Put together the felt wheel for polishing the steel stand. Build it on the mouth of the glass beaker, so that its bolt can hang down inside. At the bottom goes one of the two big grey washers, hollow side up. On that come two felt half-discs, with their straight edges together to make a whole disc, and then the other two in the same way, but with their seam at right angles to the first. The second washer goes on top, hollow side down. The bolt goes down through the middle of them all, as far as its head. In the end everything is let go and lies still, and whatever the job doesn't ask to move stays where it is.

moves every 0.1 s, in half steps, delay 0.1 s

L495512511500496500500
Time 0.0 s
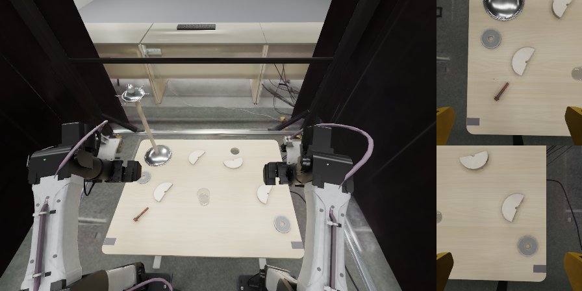C550 R552631330499588547600501500094 L420631334501589545600498501094

L492524523500490500500
L486544539499484502500
L481560543497480501500
L481570545497478501500
L483572544497478501500
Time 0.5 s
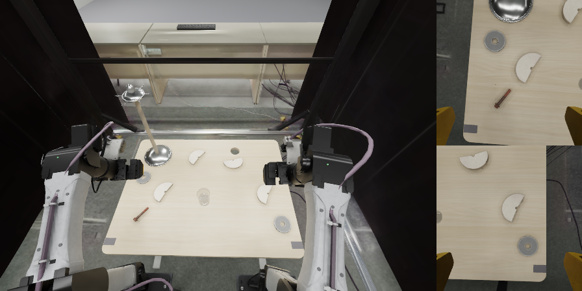C550 R552631330499588547600501500094 L417641341497589545599498510094

L485570543497478501500
L484570545497478501500
L489550531499482502500
L489550531499482502500
L487552537501480503500
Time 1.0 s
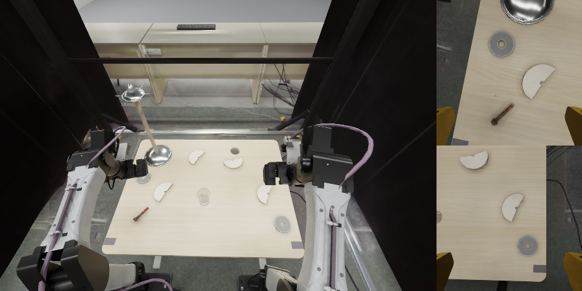C550 R552631330499588547600501500094 L413654348492590543598498522094

L484568545501478503500
L490556529498484503500
L490554529498482503500
L486552539502482504500
L483566547501478503500
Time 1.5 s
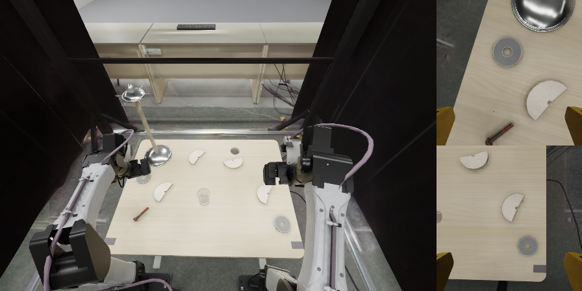C550 R552631330499588547600501500094 L410666357486589543595499533094

L488556528499484502500
L490554529501482503500
L489554538502482504500
L486566546502478504500
L490556529499484502500
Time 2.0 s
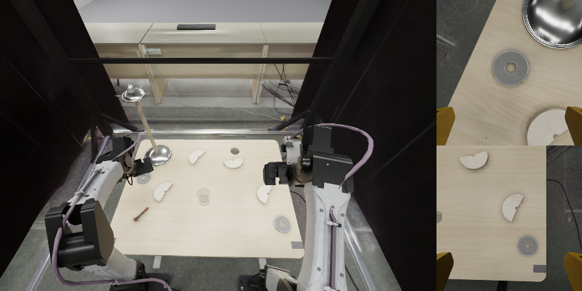C550 R552631330499588547600501500094 L407679365481589541590500543094

L489554527501484503500
L489548531502484504500
L489554531502484504500
L492552526501486503500
L495534521502488504500
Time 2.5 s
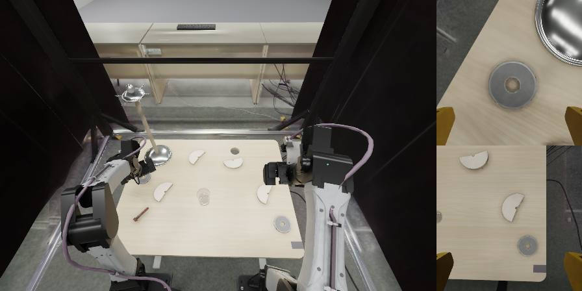C550 R552631330499588547600501500094 L404690370477589539586500551094

L497528515502492504500
L500524514502494504500
L499524512501494503500
L500524507
L502522508
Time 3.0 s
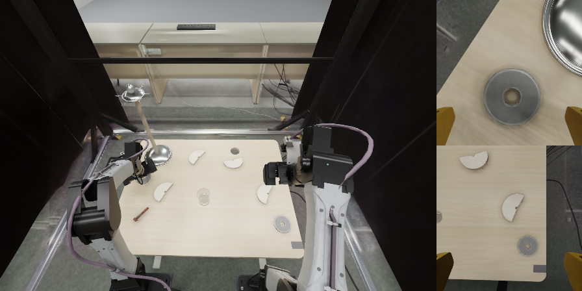C550 R552631330499588547600501500094 L404695372475589538584500555094

L502520508
L502522508501498503500
L501518506
L501514506
L502508504
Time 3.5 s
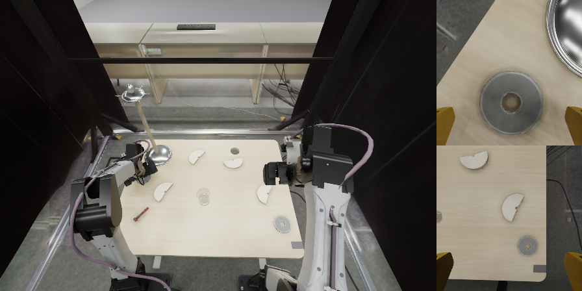C550 R552631330499588547600501500094 L403698372475589538583500555094

L501506506
L501504506
L502504504
L502504504
L503502502
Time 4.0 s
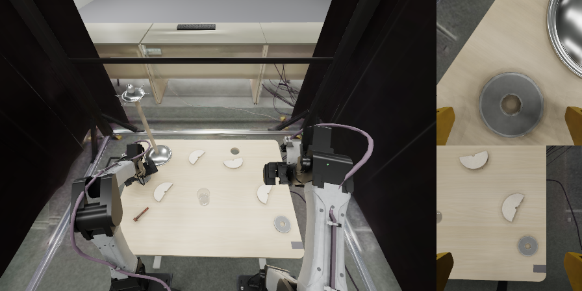C550 R552631330499588547600501500094 L404699373474588538583501556094

hold
hold
hold
hold
L497510501500498500500
L494518501
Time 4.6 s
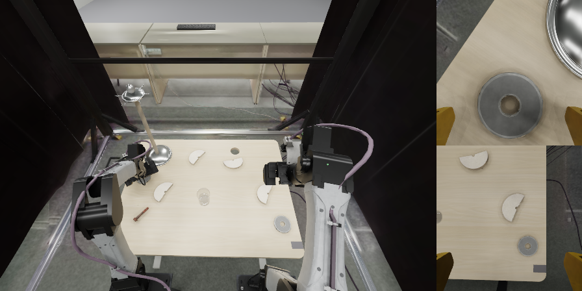C550 R552631330499588547600501500094 L404699373473588539583501556094

L493524500
L495524497
L495520497
L495516497
L495516497
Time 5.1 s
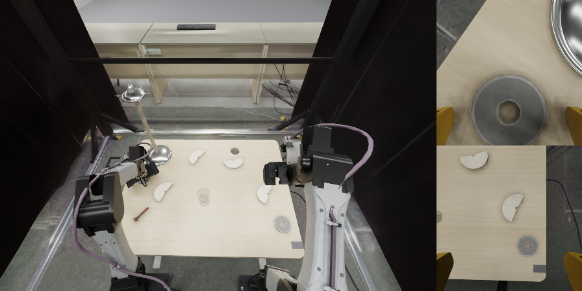C550 R552631330499588547600501500094 L403703374473588539583501556094

L495518497
L495512497
L495508497
L495502497
L494500498
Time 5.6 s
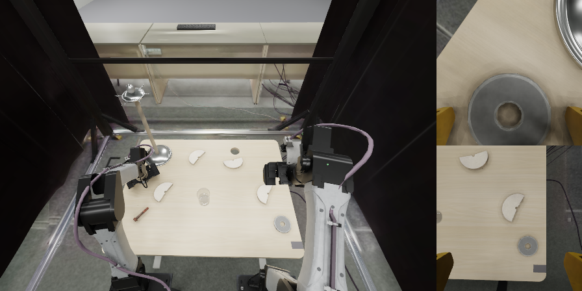C550 R552631330499588547600501500094 L403705373473588538583501556094

L494500498
L494500498
L494500498
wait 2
L498500499500500500460
L498500499500500500460
L500500500500500500460
L500500500500500500460
L498500499500500500460
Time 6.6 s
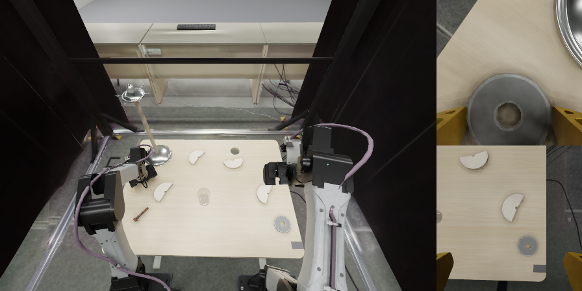C550 R552631330499588547600501500094 L403705373473588538583501556070

L500500500500500500460
R493502500503498502500 L500486500503500499490
R487504501508496506500 L500472500506500502490
R474510499518490512500 L500450500511500502490
R461506500528486516500 L500428500515500503490
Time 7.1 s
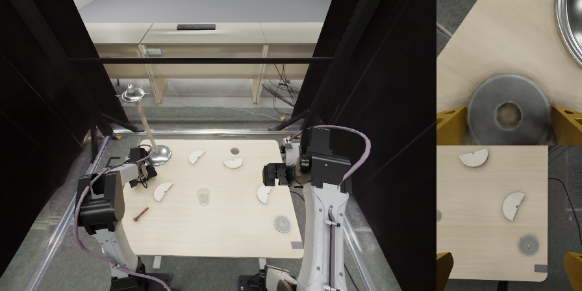C550 R551633330497588548600503501094 L404705373473588538583501556070

R447508496532480521500 L514416497523500494490
R445510496532478524500 L529412493529500486490
R442514497531476526500 L552426484534502475490
R442514497531474526500 L568436481538504465490
R442512497529472525500 L580444474538506458490
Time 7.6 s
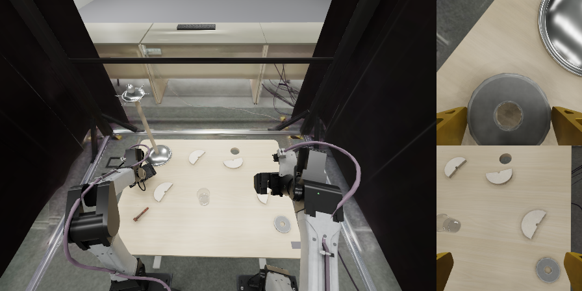C550 R542638330481574564598514514094 L408695369479583551582487556070

R443512495529472525500 L587446474536508454490
R443510495529470525500 L593444473535512451490
R441512494528470523500 L597444474534516450490
R440510493528468523500 L600444473532518449490
R441510491528466523500 L601446472530520448490
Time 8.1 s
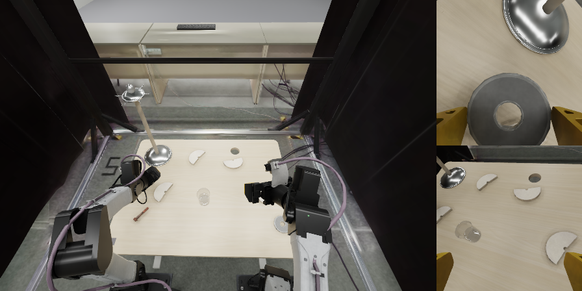C550 R533643331461557572592522532094 L421689362501573568575454548070

R439510490526466522500 L603446468527524446490
R438512487526464522500 L604446464524526446490
R440512489524464521500 L604444464522528445490
R438512485522462522500 L605444462521530447490
R436512484522460522500 L606446458519532447490
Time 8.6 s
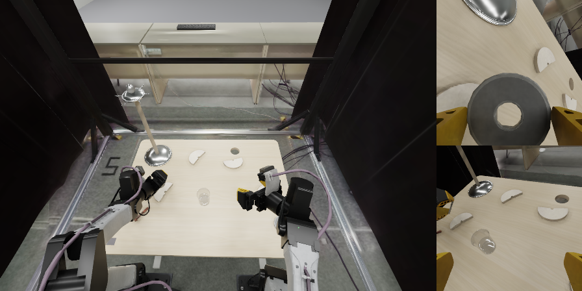C550 R524648331443538573582523553094 L436683356528556578561427531070

R437514482520460521500 L605448455516536448490
R437516482518460520500 L605446452511538447490
R437518482517460518500 L604448449509540451490
R440520481514460519500 L603446447506544451490
R443526481510460517500 L600448444505544453490
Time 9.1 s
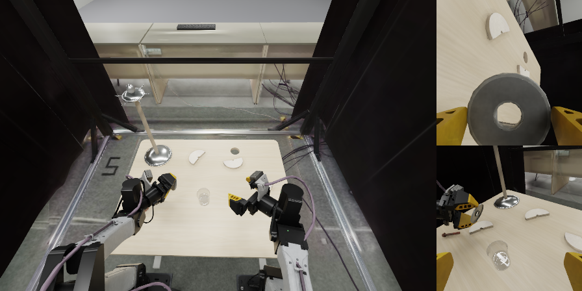C550 R514650331425518563565515574094 L453676350556536575541410513070

R457520481501470513500 L573460455502534465490
R458518479502470511500 L575464454498536467490
R456516483510468509500 L580462450500540468490
R464514485506472509500 L567470458500534476490
R463522483502472508500 L567478454492538476490
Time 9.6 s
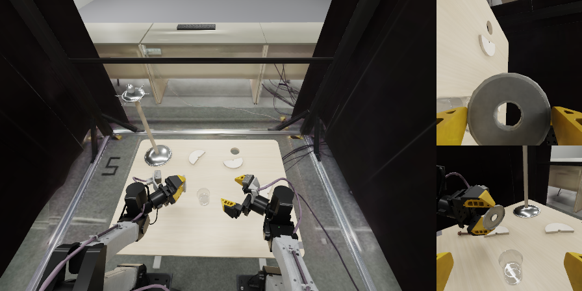C550 R507655330414509549550512586094 L466669343575520563523403503070

R461518483507468507500 L571474452493540474490
R467518485503474507500 L563476456496536478490
R474520485497478505500 L559482455491536482490
R477510484501482503500 L555484458491534484490
R479508488501482503500 L554478459496534485490
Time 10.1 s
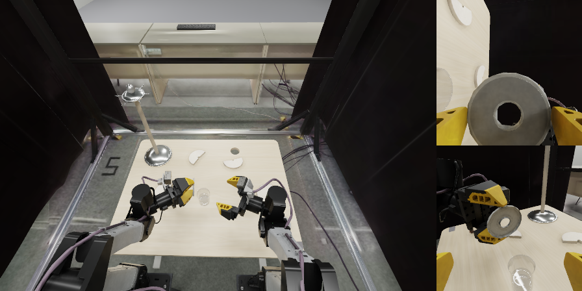C550 R501657329408504538538507592094 L477665338587510548511401501070

R483506489501486503500 L545480465496528488490
R485506490501486503500 L536482471495524489490
R482504490503486502500 L534482475498522492490
R482508490501486503500 L530482477500520493490
R485506490499488502500 L529480479500520493490
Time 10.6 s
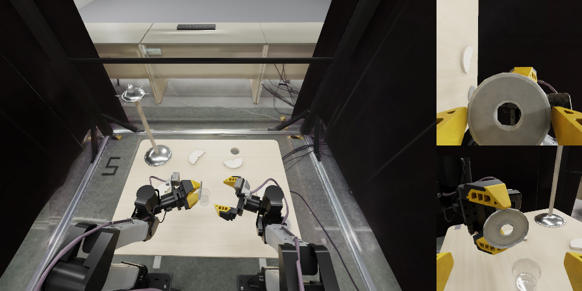C550 R499658329405502533533504594094 L482664334592506539505400503070

R487506491499490502500 L524480482502518494490
R487504491502490501500 L526480483501518496490
R487506494500488500500 L527478485503518495490
R487504494499490502500 L527474485505518496490
R490500493502492501500 L521476490505514496490
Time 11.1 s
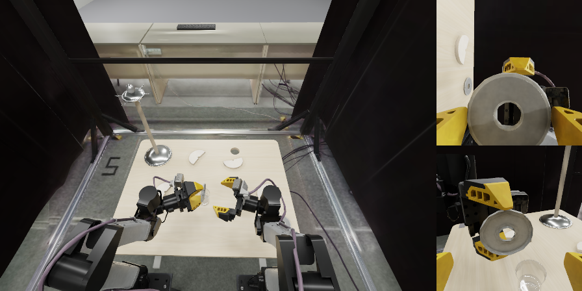C550 R498660328404501528528503596094 L485664332595504532502400506070

R492496494502494501500 L516474494507512497490
R493498496500494500500 L514476497507510497490
R493498496 L514474497509510497490
R495496497 L514476497508508498490
R495496497 L514476497508508498490
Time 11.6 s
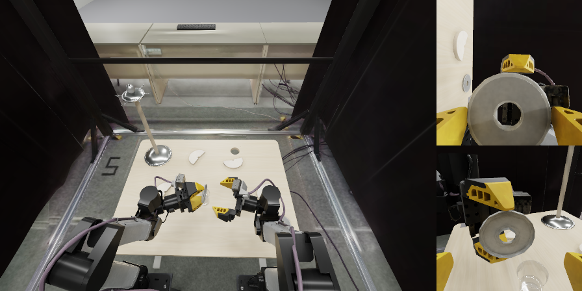C550 R497660328404501527527503596094 L486663331595504531502400506070

R496496499 L509480497507506497490
R497496501 L505486496506504499490
R498496503 L502490497
R499496504 L501492498
R499496504 L501492498
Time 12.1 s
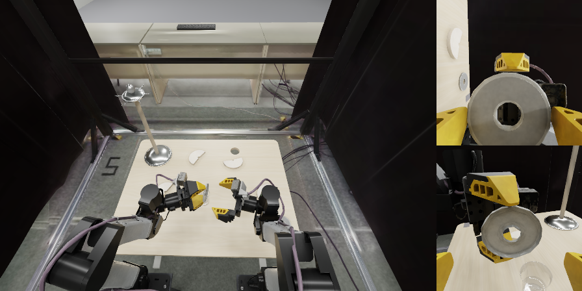C550 R497660327403501525525503597094 L487661331596502528501400503070

L501494498
hold
hold
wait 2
R485502504
R471502507
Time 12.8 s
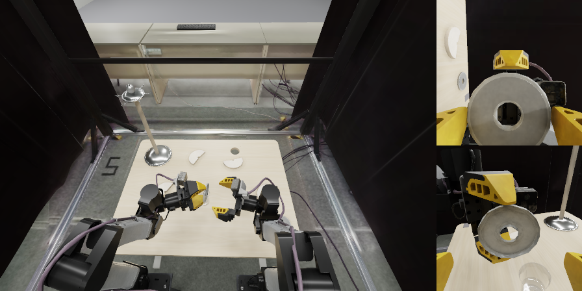C550 R496659327403501524524503597094 L488660331596502528501400503070

R472500510
R477498516502506501500
R482496519503508502500
R483498518500508500500
R486498517497510501500
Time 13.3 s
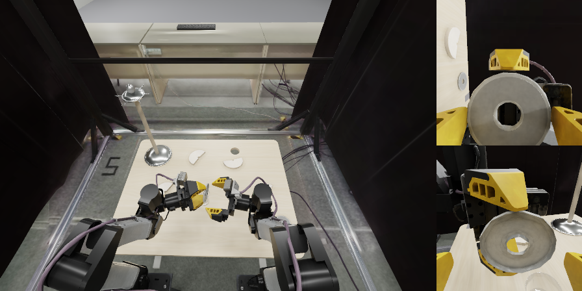C550 R490660327402501521521502598094 L488660331596502528501400502070

R492496516500510500500
R493496514502508501500
R490498515502508501500
R488498514499508502500
R494496513499508502500
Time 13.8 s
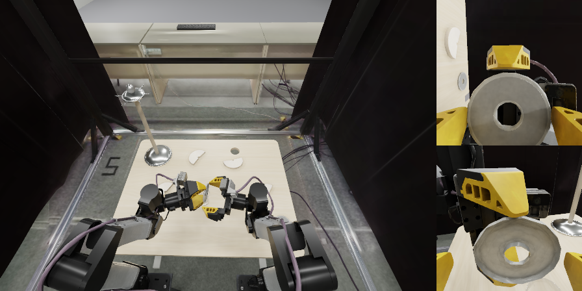C550 R486660328402501521521503598094 L488660331596502528501400502070

R500494514500508500500
R504496512502508501500
R503496509502506501500
R503498509
R504498508
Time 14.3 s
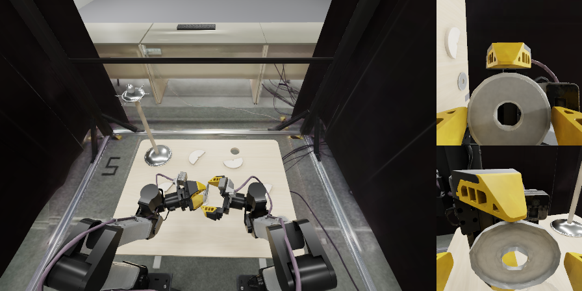C550 R486660329403501522523503597094 L488660331596502528501400502070

R503498507
R502498504
hold
hold
hold
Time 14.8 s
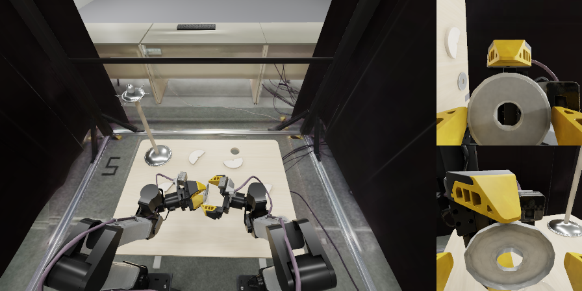C550 R486660330403501524524502597094 L488660331596502528501400502070

hold
R501500498500500500495 L499502502500500500505
R501500498500500500495
R501500498500500500490
R501500498500500500490
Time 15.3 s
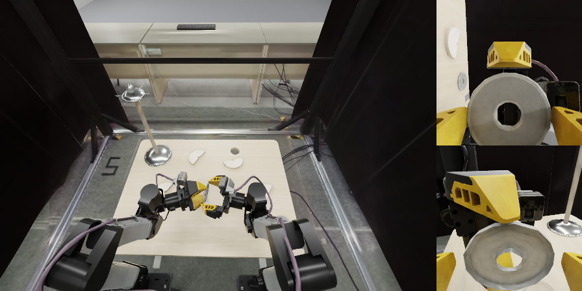C550 R486660330403501525525503597086 L488660331596502528501400502070

R501500498500500500490
R501502498500500500490
R501500498500500500490
R499502497500500500490
R499502497500498500490
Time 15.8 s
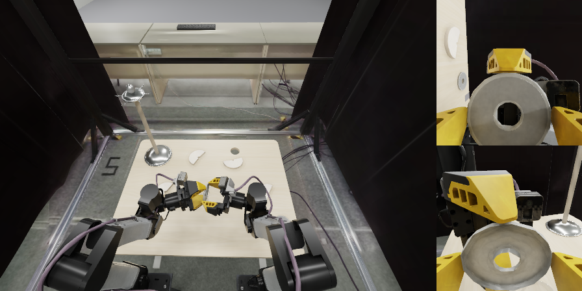C550 R486660330403501525525502597071 L488660331596502527501400502070

R499502497500498500495
R499502497498498499495
R499502497498498499495 L499502502498500499520
R499502497498498499505 L500502500498500499520
L500502500497500501512
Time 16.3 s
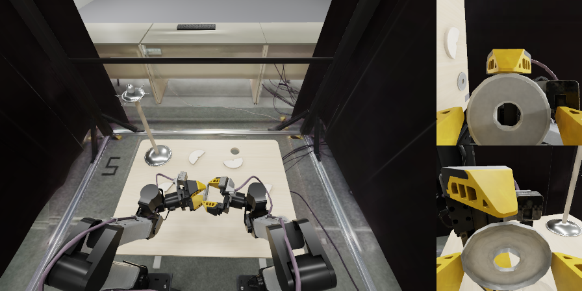C550 R486660330403501525525503597070 L488660331596501527501400502083

hold
hold
hold
R515496496 L483498503
R529496493 L468498508
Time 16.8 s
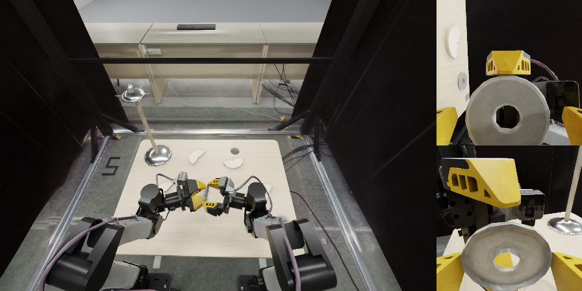C550 R487660330403502524524504597070 L487661331596502528501400503089

R532500492496504499500 L449498511
R529510493487508498500 L441498509502502501500
R517514497477512494500 L444510508506496509495
R508514503472516491500 L451520508512488515495
R502512511475520488500 L456518511523482523490
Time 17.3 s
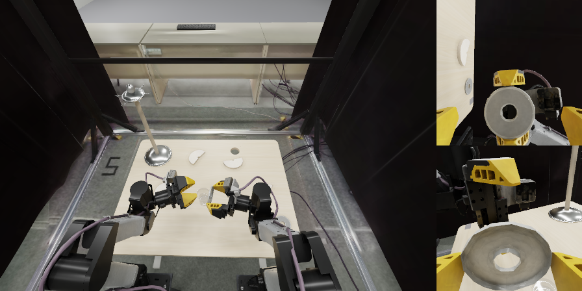C550 R491663327404508527528519594070 L476663336594506534504400507086

R499506523481522485500 L456520516529476532491
R496502531483522482500 L452524521532474538495
R497496534486522478500 L450522527535474545500
R497496534488520475500 L452518532534478550500
R497496534489520473500 L451516537535480552500
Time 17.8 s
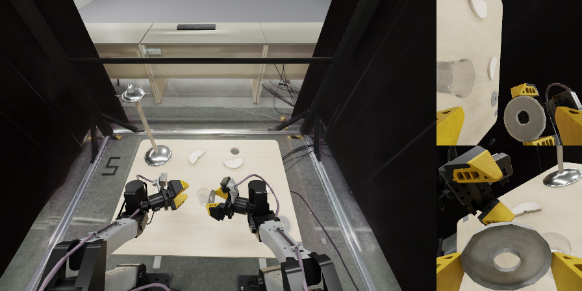C550 R491668328410529532542537583070 L467671338585524547525403505077

R497496534490518472500 L449514536535484555500
R497496534490516469500 L448518535530488556500
R497496534491514467500 L449518533526492558500
R497498534492512466500 L450518534523496559500
R498506535490512464500 L450518534520500559500
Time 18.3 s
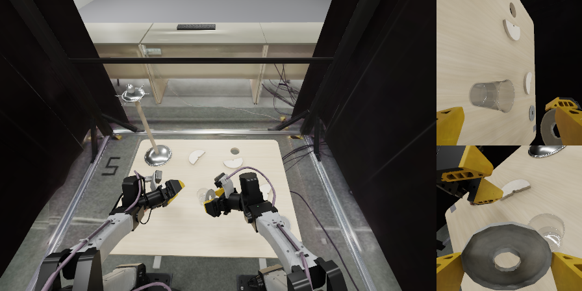C550 R490670329420552531555541573070 L458676342570546555555416500077

R499512533488510461500 L450522531516502559500
R498512532488508461500 L448528530510506560500
R498512532491506460500 L449532529506508559500
R498512532494504459500 L449530529504512558500
R499512531494502459500 L450530527502516557500
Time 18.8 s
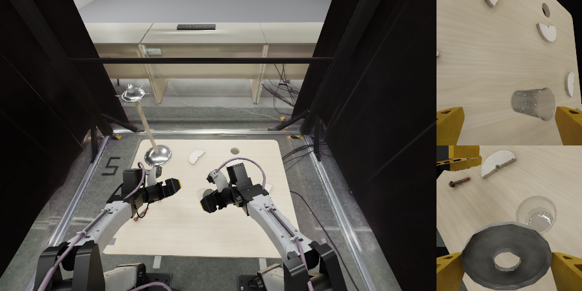C550 R490673331437574523566536565070 L450680347553566553580440496077

R499512531494500459500 L452530525499520555500
R499514531492498458500 L453530524498522554500
R499514531495496458500 L454530522494524552500
R499514531495496458500 L455530520493526550500
R498514528496494456500 L458530520491528549500
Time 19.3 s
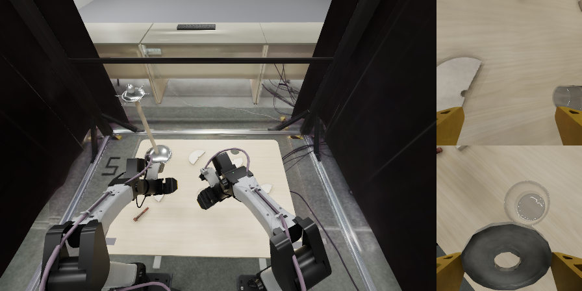C550 R489676332459590511573526563070 L442685351536584542593466488077

R498516528497492457500 L458532520490530547500
R500518529497490457500 L459532518487532544500
R500520529497490457500 L461534515484534542500
R500520529498490460500 L466534515484534538500
R499518526499490466500 L472532513488532533500
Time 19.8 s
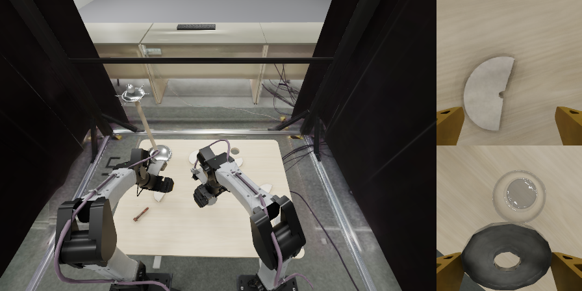C550 R489679334483599500574512567070 L434691354519594527596488473077

R502516523502490472500 L477528509489528527500
R501512520503492481500 L486520503492522519500
R499510516504494483500 L492520502493518514500
R497510515503494485500 L496522499493514510500
R497514515502494487500 L497526501492512509500
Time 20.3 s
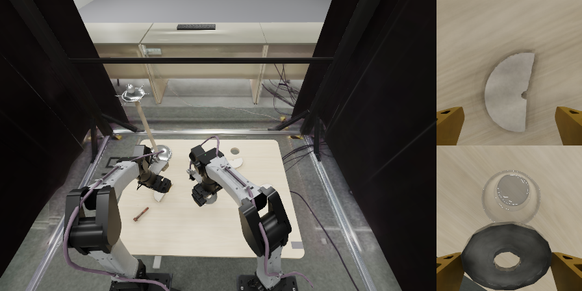C550 R489680336494600499572505569070 L431694356511597521593497462077

R498516513502494487500 L498526499492512509500
R498516513502494487500 L498524499492510509500
R497512512502496489500 L499518497494508506500
R497508512503496492500 L502514497495506504500
R498506511502496494500 L505510496496506502500
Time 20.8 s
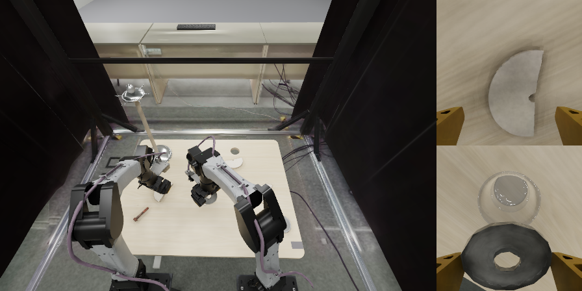C550 R489682336498600498571503570070 L430696356509598518591499459077

R498506511502496494500 L505510496496504502500
R496508509502498494500 L505510496
R498508506 L505510496
R499504504 L504508498
R499500504 L502504497
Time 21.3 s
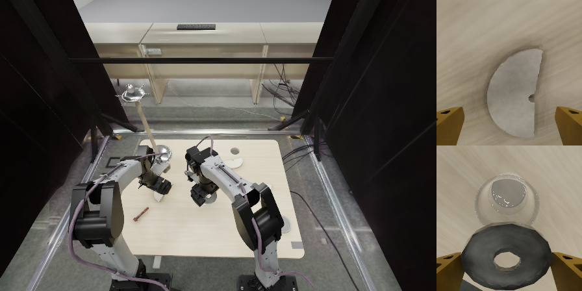C550 R489683337501600498570501571070 L430697356508598516591499457077

hold
hold
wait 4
R488504511 L502514501500504500500
R475510522 L503526502500508500500
R478510519 L503528502500508500500
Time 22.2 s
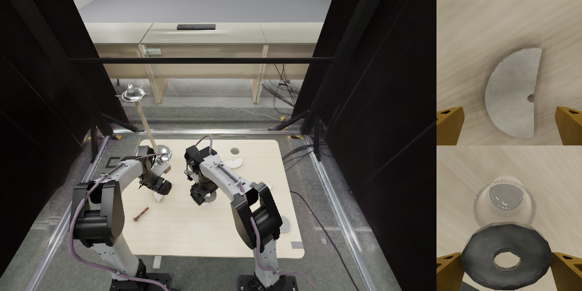C550 R487683339501600499570500572070 L430698357508598516590500456077

R480510515500500500500 L503530495
R483506515 L503528492
R482506517 L502530487
R486508514 L502534482
R492506509 L502530482
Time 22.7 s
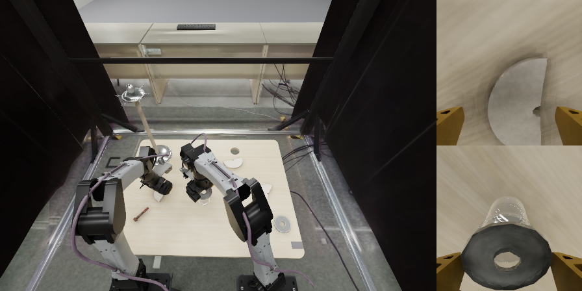C550 R483685343501600499569500572070 L431701358508598518589501454077

R495508504 L501530484
R499512502 L503532485
R500512500 L502530482
R501516498 L502526482494500498500
R501520498 L502522482
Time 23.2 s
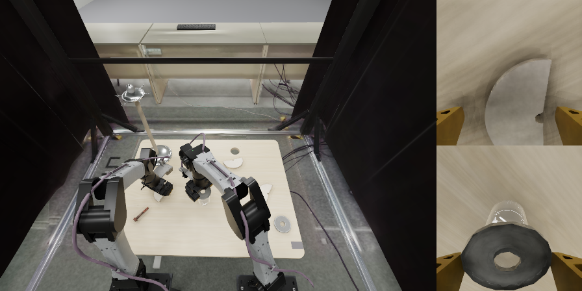C550 R482686343501600499569500572070 L431703358508598517589501454077

R501520498 L503520485
R503520495 L503518485
R504518493 L503518485
R504516493 L502514487
R504516493 L502508494
